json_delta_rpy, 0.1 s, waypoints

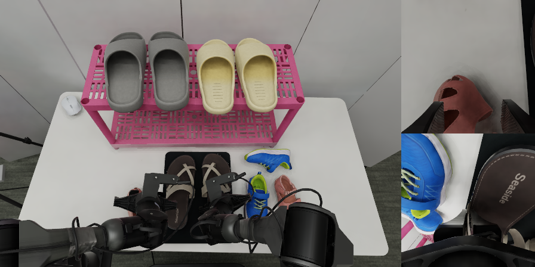R 201 -103 50, 52 -28 -80, -15 90 -42, 4. L 186 152 128, 52 27 -81, 1 -95 -32, 41. Camera 2 -3 866, 46 -1 -89, 0 -100 1

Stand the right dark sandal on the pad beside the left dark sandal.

{"right": {"position": {"x": -1.4, "y": 1.8, "z": -9.7}, "rotation": {"roll": 0.0, "pitch": 0.3, "yaw": -0.5}, "grip": 0.00}, "left": {"position": {"x": 0.0, "y": 0.0, "z": 0.1}, "rotation": {"roll": -0.3, "pitch": -0.1, "yaw": 0.4}, "grip": 0.40}}
